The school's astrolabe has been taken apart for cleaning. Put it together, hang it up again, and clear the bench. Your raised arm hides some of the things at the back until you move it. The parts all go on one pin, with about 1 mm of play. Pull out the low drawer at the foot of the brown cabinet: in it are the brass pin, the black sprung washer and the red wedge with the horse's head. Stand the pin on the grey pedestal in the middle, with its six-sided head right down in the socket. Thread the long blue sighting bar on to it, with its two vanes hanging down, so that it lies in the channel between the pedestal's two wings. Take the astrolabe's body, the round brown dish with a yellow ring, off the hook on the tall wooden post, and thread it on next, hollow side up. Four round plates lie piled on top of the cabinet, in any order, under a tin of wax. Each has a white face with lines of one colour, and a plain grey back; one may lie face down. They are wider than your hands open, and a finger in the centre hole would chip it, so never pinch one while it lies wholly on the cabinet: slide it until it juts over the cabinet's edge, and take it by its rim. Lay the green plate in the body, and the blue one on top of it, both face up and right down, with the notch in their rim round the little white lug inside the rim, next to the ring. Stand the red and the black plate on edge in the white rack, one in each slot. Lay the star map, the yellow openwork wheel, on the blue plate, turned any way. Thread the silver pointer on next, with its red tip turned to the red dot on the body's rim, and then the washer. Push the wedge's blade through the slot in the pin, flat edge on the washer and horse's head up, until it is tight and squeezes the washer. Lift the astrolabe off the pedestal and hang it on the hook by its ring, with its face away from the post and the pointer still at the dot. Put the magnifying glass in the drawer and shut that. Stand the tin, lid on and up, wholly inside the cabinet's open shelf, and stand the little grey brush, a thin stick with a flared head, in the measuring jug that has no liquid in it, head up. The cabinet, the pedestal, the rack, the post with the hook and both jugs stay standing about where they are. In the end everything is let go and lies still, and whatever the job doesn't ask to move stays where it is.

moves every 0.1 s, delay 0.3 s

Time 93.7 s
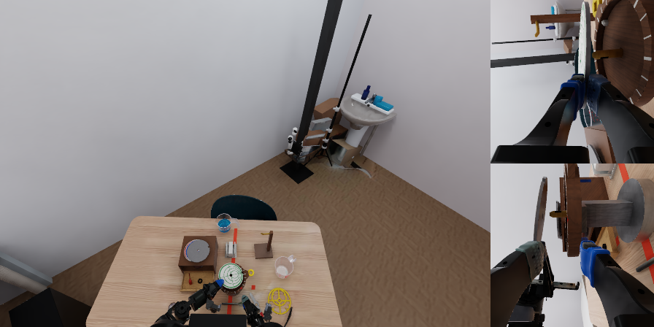C545 R500770314447508585502600492035e524730231 L478761327574520564484598489004e412725257

hold
L501498501
L500497501
L500497501
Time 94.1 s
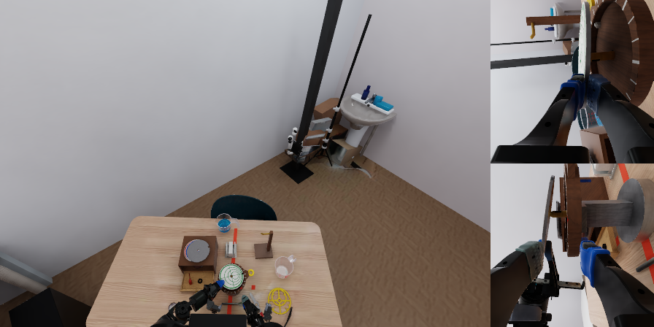C545 R500770314447508585502600492035e524730231 L479764327574520564484598488004e413726257

L500498501
L500498501
L500498501
hold
hold
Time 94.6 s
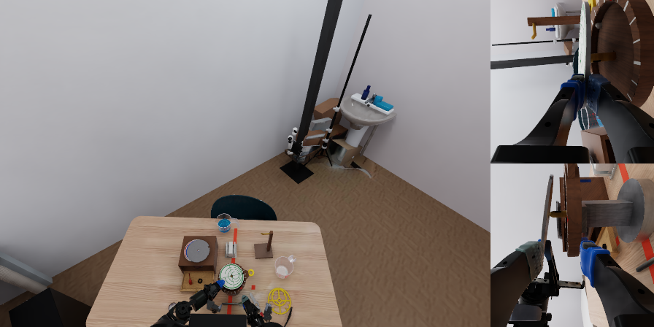C545 R500770314447508585502600492035e524730231 L479764327575519564484598489004e413726257

L499500501
L500501501500501500497
L500502501
L500503501
L500504500
L501505499
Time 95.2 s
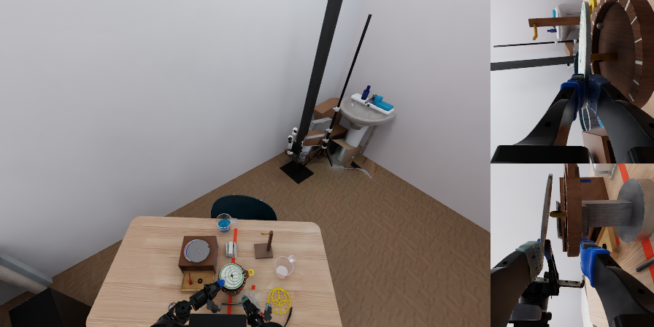C545 R500770314447508585502600492035e524730231 L479763327575519563484598490004e413726257

L501503499
L501502500
hold
hold
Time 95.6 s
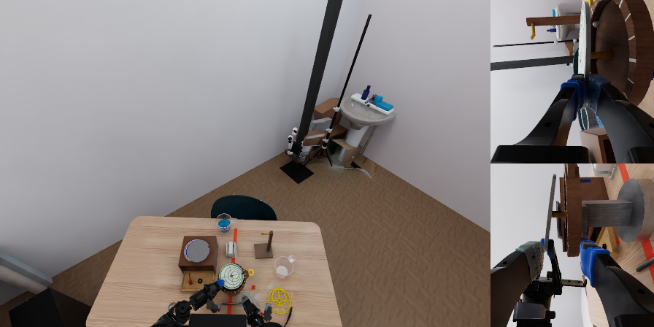C545 R500770314447508585502600492035e524730231 L478765327575519563484598490004e413726258

hold
hold
L501502499
L500504499
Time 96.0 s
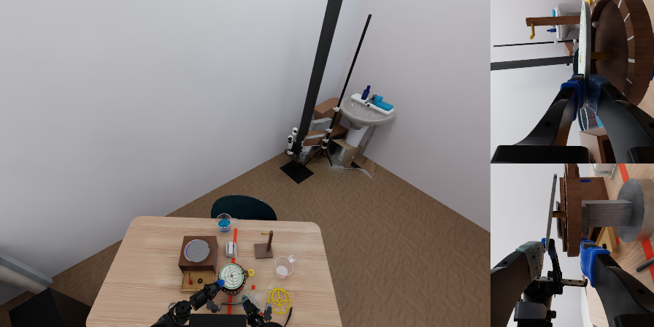C545 R500770314447508585502600492035e524730231 L479765327575519563484598490004e414727258

L500506500
L500508500
L500508500
L500508500
L500505500
